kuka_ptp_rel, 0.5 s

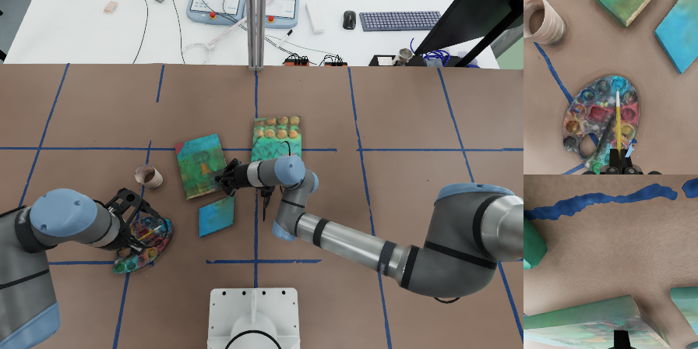R joints 26 -35 45 -6 107 187, 465 123 34, 14 74 -66, -98 18 0, 0. L joints -24 -92 -127 -90 -110 -41, 250 336 121, -9 6 -99, -51 -86 -1, 5. Camera 194 -4 829, 34 -2 -94, -1 -100 2

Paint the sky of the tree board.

R: GRIP(0.2)
L: PTP_REL {A1 -1.27, A2 -0.65, A3 -2.90, A4 3.91, A5 -0.79, A6 1.07}
L: GRIP(0.0)
